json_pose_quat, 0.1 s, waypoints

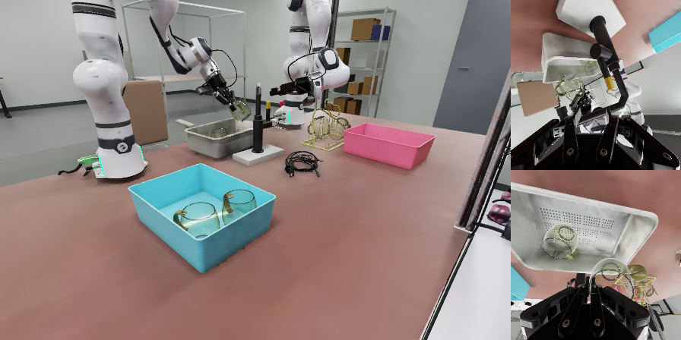R 32 0 194, 57 19 -80, -30 95 2, 8. L 181 107 273, -62 -75 -21, 68 -66 32, 54. Camera 990 -823 429, -64 65 -40, 71 70 1
{"right": {"position": [0.032, 0.000, 0.194], "rotation": [0.313, -0.139, 0.938, 0.057], "gripper": 0.008}, "left": {"position": [0.181, 0.107, 0.273], "rotation": [0.357, 0.749, 0.211, -0.516], "gripper": 0.054}}

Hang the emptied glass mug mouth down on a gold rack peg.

{"right": {"position": [0.025, 0.003, 0.218], "rotation": [0.403, -0.086, 0.903, 0.117], "gripper": 0.000}, "left": {"position": [0.143, 0.130, 0.294], "rotation": [0.377, 0.796, 0.103, -0.462]}}
